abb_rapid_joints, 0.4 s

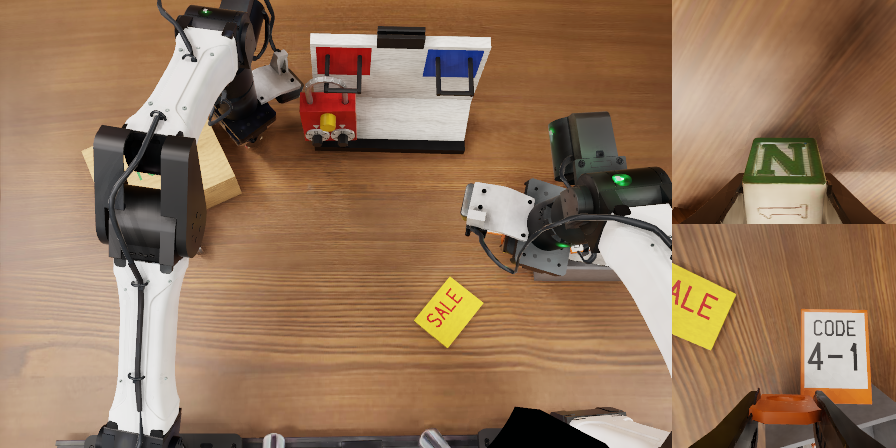R joints 4 80 55 -54 -11 -71, 264 -197 124, 17 21 -96, 96 -26 11, 26. L joints -11 145 123 -68 -1 41, 475 163 23, 0 0 -100, -78 -63 0, 29. Camera 12 24 910, 33 0 -94, -2 -100 -1
T_ROB_R: MoveAbsJ [4.0,80.3,54.9,-53.9,-11.4,-70.7], vmax, fine, tool0;
T_ROB_R: g_MoveTo 25.7;
T_ROB_L: MoveAbsJ [-10.7,144.9,122.6,-68.4,-0.8,40.6], vmax, fine, tool0;
T_ROB_L: g_MoveTo 29.4;

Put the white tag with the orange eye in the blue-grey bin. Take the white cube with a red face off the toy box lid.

T_ROB_R: MoveAbsJ [-5.7,84.5,60.5,-60.6,-7.5,-81.5], vmax, fine, tool0;
T_ROB_R: g_MoveTo 13.2;
T_ROB_L: MoveAbsJ [-10.7,144.9,122.6,-68.4,-0.8,40.7], vmax, fine, tool0;
T_ROB_L: g_MoveTo 18.1;
